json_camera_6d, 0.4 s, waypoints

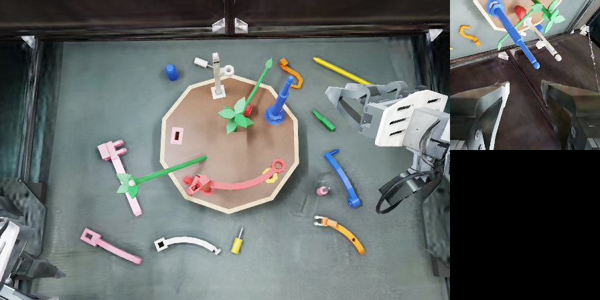R 166 -81 489, -60 -36 72, -80 17 -58, 35. L -236 188 480, 47 37 80, 36 -91 21, 24. Camera 718, -1 -22 -98
{"right": {"position": [0.166, -0.081, 0.489], "rotation": [-0.081, 0.918, 0.388, -0.796, 0.175, -0.579], "gripper": 0.035}, "left": {"position": [-0.236, 0.188, 0.480], "rotation": [-0.803, -0.192, 0.564, 0.365, -0.907, 0.211], "gripper": 0.024}}

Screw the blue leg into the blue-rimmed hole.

{"right": {"position": [0.138, -0.093, 0.479], "rotation": [0.291, 0.908, 0.302, -0.891, 0.372, -0.258], "gripper": 0.036}, "left": {"position": [-0.236, 0.188, 0.480], "rotation": [-0.803, -0.192, 0.564, 0.365, -0.907, 0.211], "gripper": 0.024}}
